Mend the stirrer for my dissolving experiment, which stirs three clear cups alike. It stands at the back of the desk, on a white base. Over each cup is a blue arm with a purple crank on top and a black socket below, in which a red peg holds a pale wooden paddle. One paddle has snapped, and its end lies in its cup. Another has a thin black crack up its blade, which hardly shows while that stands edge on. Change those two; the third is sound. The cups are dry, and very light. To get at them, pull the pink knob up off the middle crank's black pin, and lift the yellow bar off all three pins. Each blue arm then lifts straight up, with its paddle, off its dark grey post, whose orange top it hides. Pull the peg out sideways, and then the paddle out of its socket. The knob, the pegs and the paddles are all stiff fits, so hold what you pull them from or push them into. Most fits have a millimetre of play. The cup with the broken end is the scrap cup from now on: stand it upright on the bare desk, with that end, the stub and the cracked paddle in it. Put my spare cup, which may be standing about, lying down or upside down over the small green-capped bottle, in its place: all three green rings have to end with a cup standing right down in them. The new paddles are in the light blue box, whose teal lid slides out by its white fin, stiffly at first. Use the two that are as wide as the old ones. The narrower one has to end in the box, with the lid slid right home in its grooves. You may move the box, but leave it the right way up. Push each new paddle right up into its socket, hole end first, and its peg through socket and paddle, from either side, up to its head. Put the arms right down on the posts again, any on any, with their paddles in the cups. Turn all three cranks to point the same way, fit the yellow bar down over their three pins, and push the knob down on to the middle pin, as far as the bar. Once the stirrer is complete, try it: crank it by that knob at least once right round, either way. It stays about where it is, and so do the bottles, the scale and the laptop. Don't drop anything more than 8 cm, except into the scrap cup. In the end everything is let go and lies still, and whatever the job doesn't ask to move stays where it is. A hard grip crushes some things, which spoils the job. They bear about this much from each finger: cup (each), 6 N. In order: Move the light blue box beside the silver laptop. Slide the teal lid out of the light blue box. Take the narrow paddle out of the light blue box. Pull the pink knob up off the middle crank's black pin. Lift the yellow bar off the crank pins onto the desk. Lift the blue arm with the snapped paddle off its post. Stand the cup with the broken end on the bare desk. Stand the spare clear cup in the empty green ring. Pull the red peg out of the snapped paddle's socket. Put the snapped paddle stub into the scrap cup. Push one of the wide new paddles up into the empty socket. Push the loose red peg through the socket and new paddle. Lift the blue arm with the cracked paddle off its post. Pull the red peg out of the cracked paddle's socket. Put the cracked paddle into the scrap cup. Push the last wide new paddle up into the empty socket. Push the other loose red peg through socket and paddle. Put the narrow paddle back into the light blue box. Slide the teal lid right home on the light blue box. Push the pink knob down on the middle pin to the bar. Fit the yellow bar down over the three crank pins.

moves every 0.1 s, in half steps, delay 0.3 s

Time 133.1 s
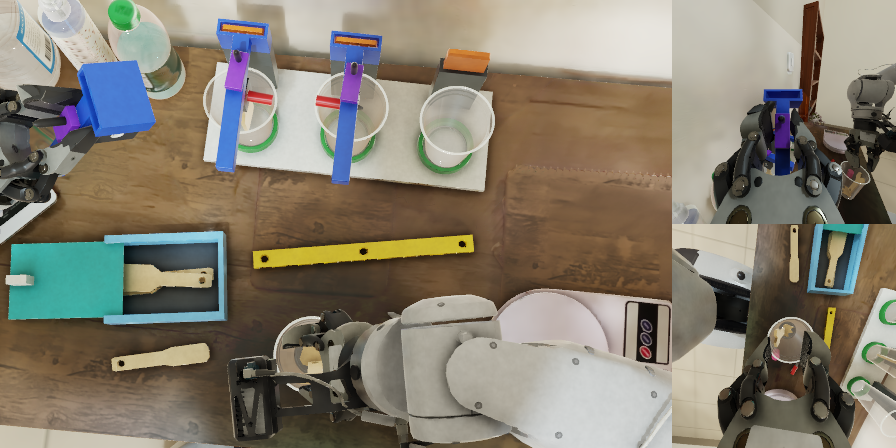C581 R491717251451587502490492599043e595669225 L453661300588463531534501406019e366645219

R459510522498502498500
R452520531496504496500
R442520537498502494500e433490544
R463510522e460482534
R465514524500502496500
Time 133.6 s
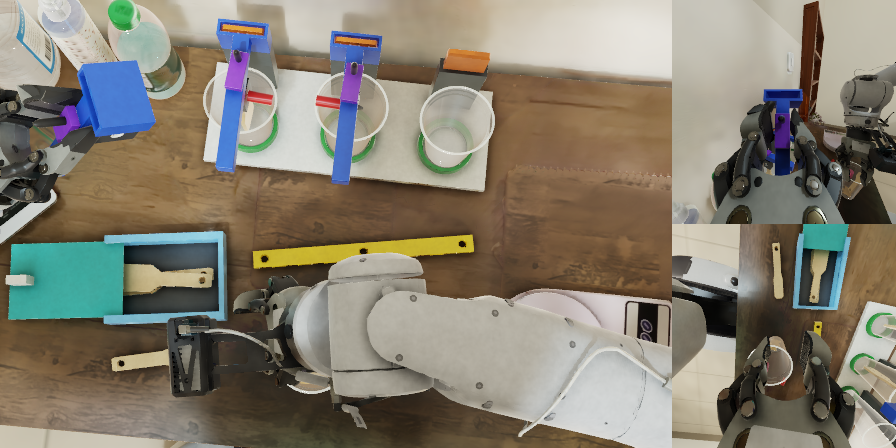C581 R479721259454589501492495600043e581671234 L453661300588463531534501406019e366645219

R454524533498504494500
R442528537498502494500
R463514522
R465518522498502498500
R458528530498504496500
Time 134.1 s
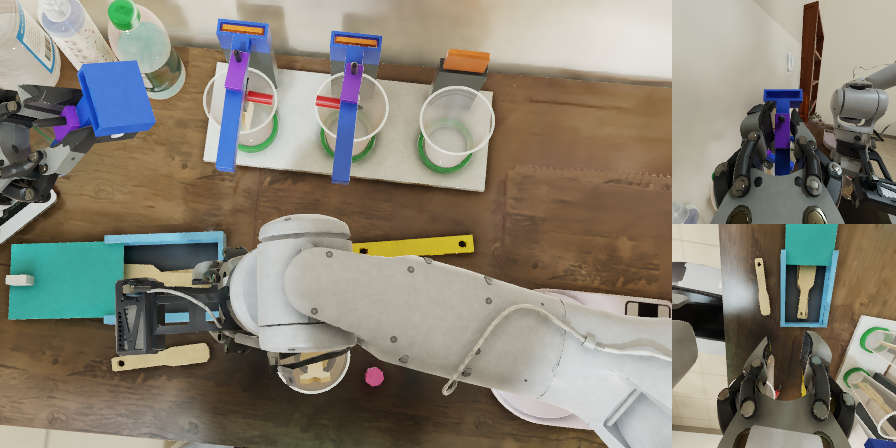C581 R467726267458591500494498600043e567670241 L453661300588463531534501406019e366645219

R454530529498502496500
R463520520498500496500
R475522513
R479524509
R486524505
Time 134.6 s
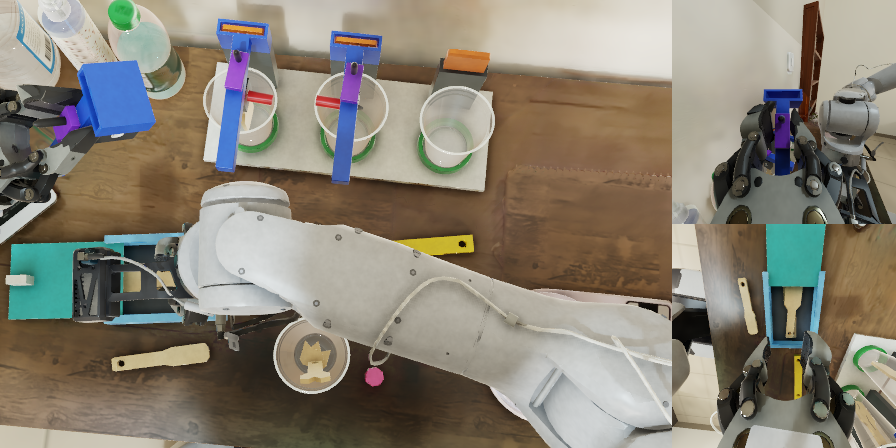C581 R458732273461592498496500600043e555670243 L453661300588463531534501406019e366645219

R488520501
R490516501
R492514502500502498500
R494512502
R494512502
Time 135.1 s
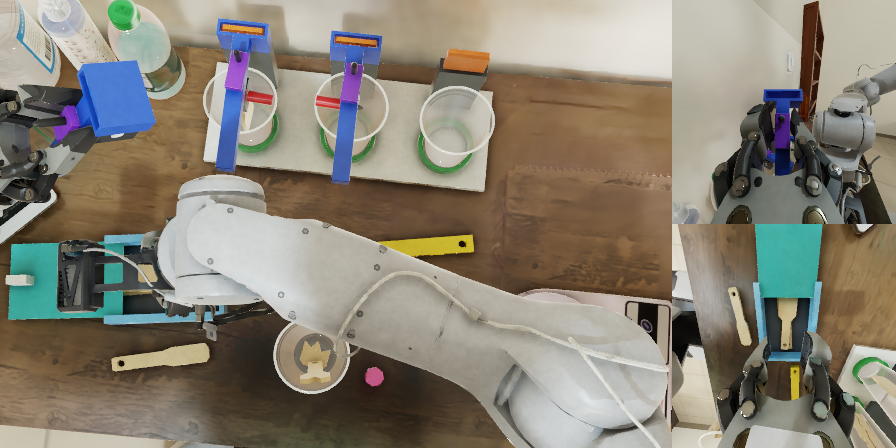C581 R454737274461592499496500600043e548670243 L453661300588463531534501406019e366645219

R494512502
R494512502
R496508500
hold
hold
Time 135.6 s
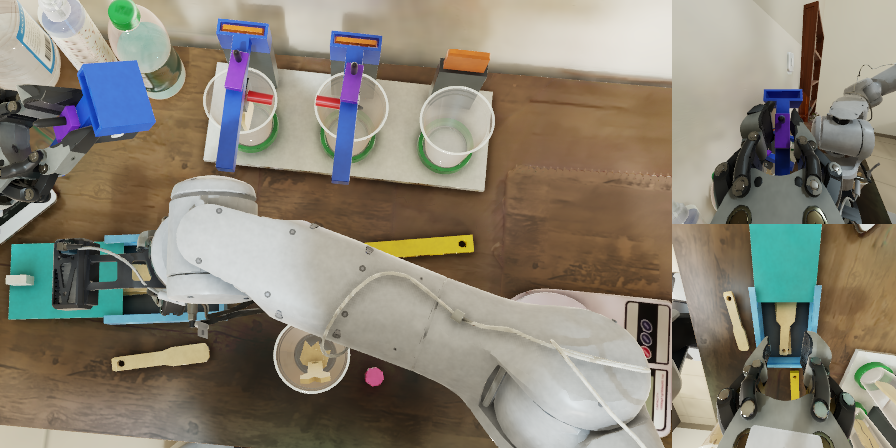C581 R452739275462592499497500600043e546670242 L453661300588463531534501406019e366645219

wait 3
R488510501500504498500
R478518501502508496500
R472522494502510496500
R474522494500508496500
R482516497
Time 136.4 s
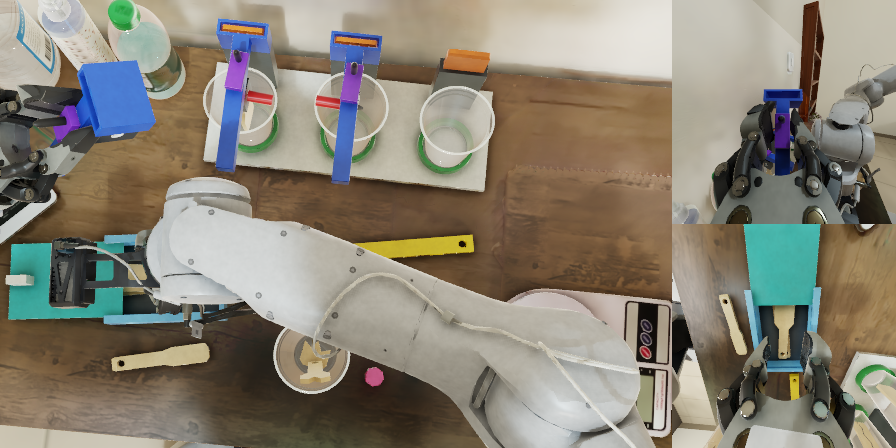C581 R450742275464593501500499600043e543670242 L453661300588463531534501406019e366645219

R490514497500502500496
R498516500
R500516498
R500514500
R498512498
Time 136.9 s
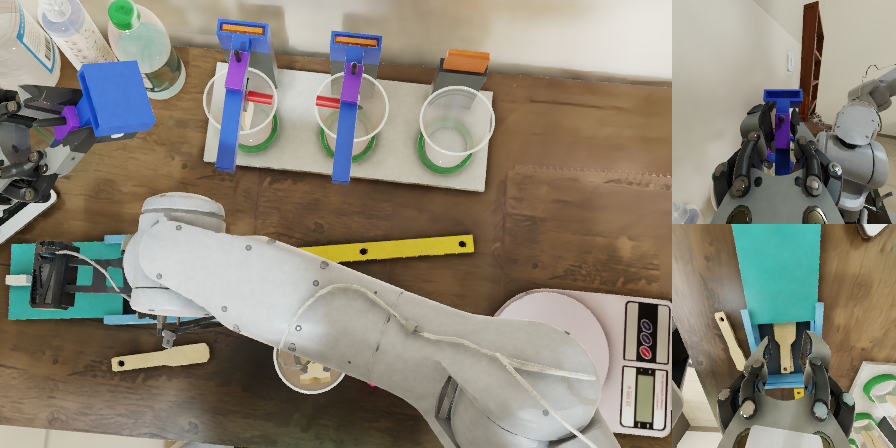C581 R446746275465594503504499600040e537671240 L453661300588463531534501406019e366645219

R500512500
R500508498
R500506500
R500506500
R500504500
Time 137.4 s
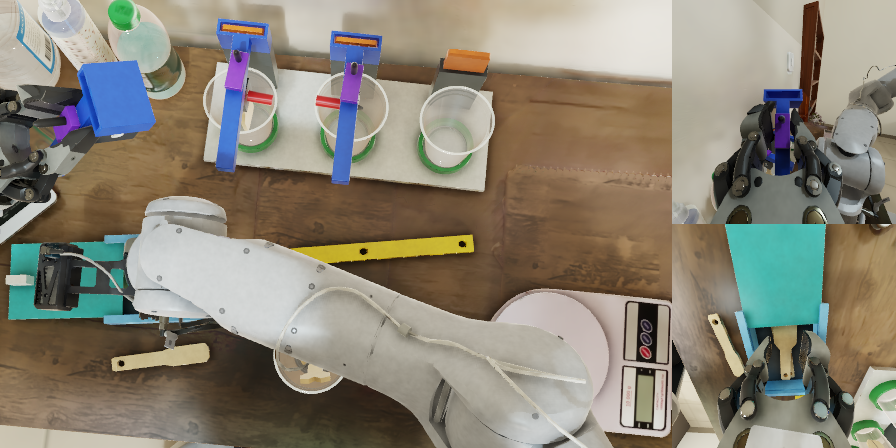C581 R446749274465594503504499600040e536672239 L453661300588463531534501406019e366645219

hold
R500500500500500498487
R500500500500500498487
R500500500500500500492
hold
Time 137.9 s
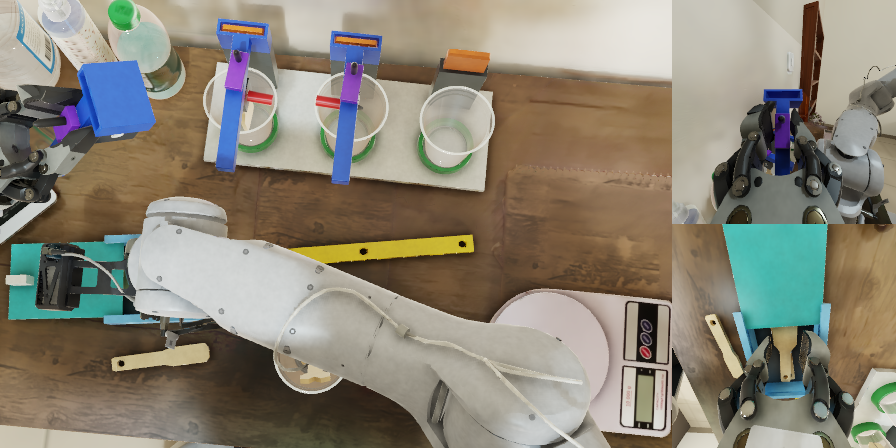C581 R446750275465594503505499600035e536672239 L453661300588463531534501406019e366645219

hold
hold
R502500500500500500507
hold
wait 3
R500500500500500500514
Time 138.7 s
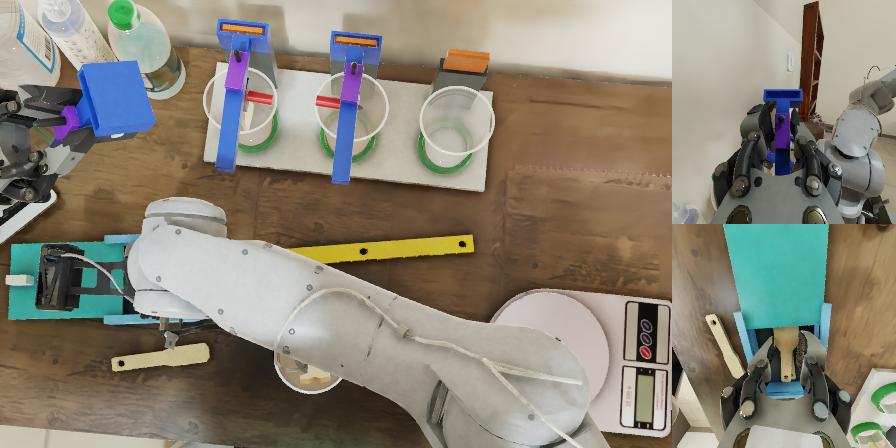C581 R446750274465594503504499600030e536672239 L453661300588463531534501406019e366645219

R500500500500500500509
hold
hold
hold
hold
R498502500
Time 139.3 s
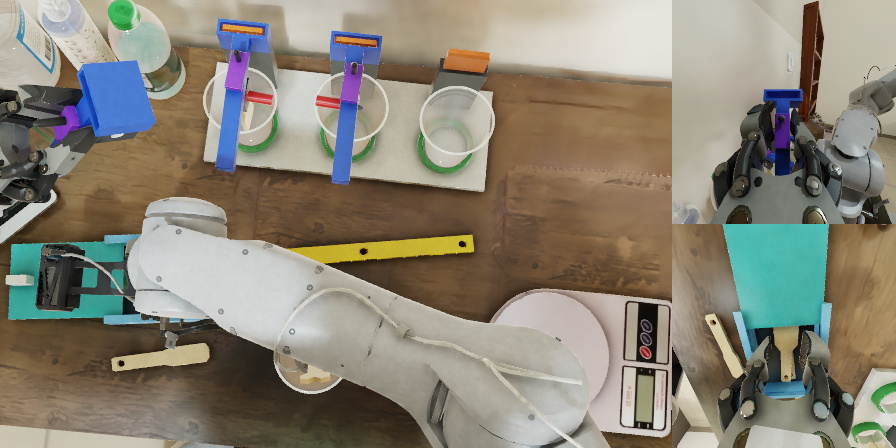C581 R446750275465594503505499600040e536672239 L453661300588463531534501406019e366645219

R498502500498500500500
hold
hold
R498500498498500500487
R500500500498500500487
R500500500498500500492
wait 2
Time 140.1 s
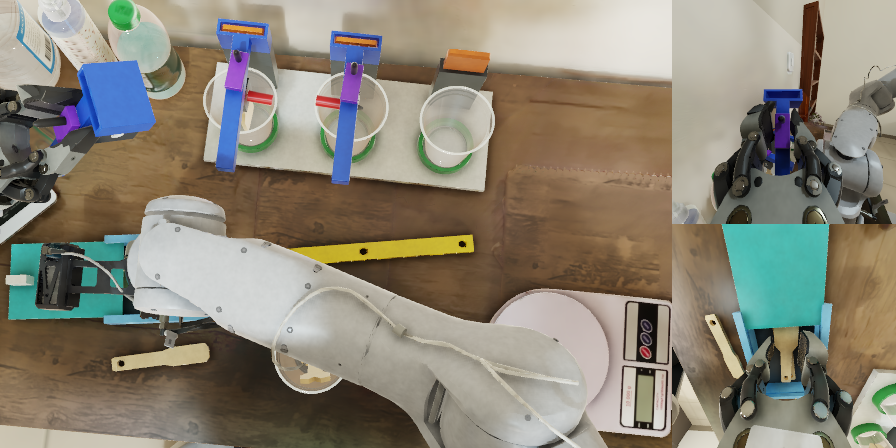C581 R446750274466594502504500600031e535672239 L453661300588463531534501406019e366645219

hold
R500500500500500500506
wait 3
R500496500500500494500
R500492500501500486500
R498490502501498482500
R496488502501498482500
R498486502503500484500
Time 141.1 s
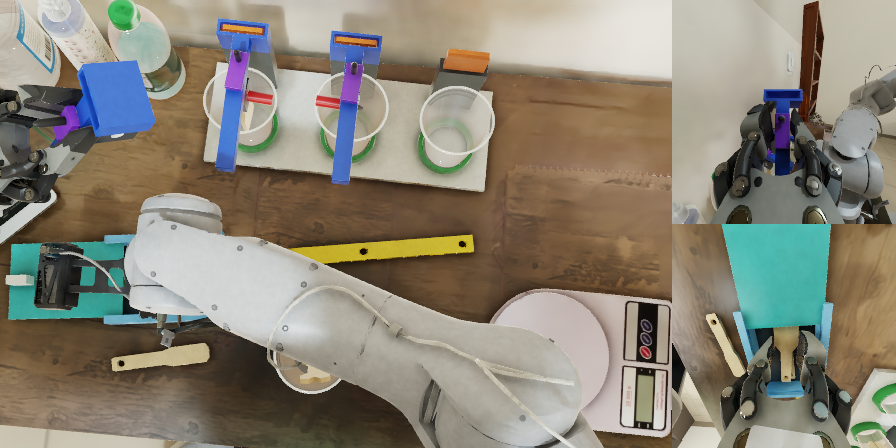C581 R447750274470596501505500600031e532671239 L453661300588463531534501406019e366645219

R498488502503500484500
R510490503501500490490
R518490501
R530494506
R532494506
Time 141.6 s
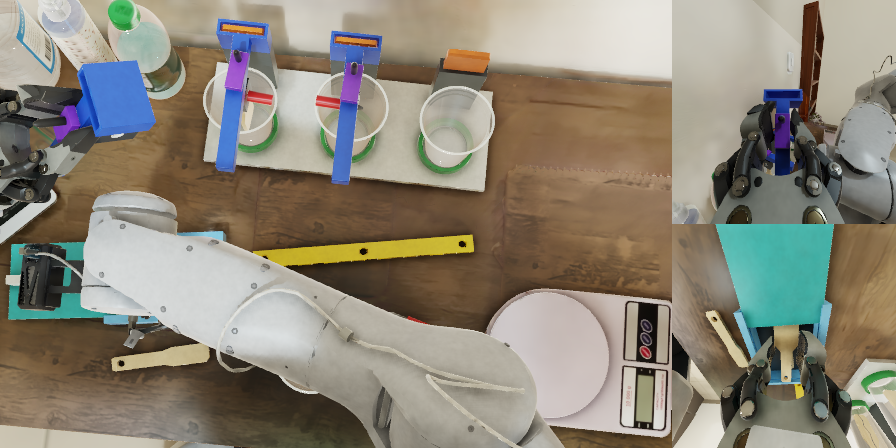C581 R447747274484599502504499600030e526667239 L453661300588463531534501406019e366645219

R522478505
R512464505
R504456504
R504454504
R502472504e509480515
